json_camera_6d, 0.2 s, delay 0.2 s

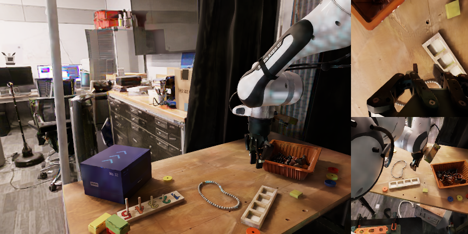R 282 160 806, 1 97 23, 25 22 -94, 30. Camera 466, -3 -97 -25
{"arm": {"position": [0.282, 0.160, 0.806], "rotation": [0.968, -0.069, 0.243, 0.252, 0.220, -0.942], "gripper": 0.030}}

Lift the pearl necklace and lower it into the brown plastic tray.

{"arm": {"position": [0.229, 0.173, 0.754], "rotation": [0.972, -0.088, 0.218, 0.233, 0.233, -0.944], "gripper": 0.030}}
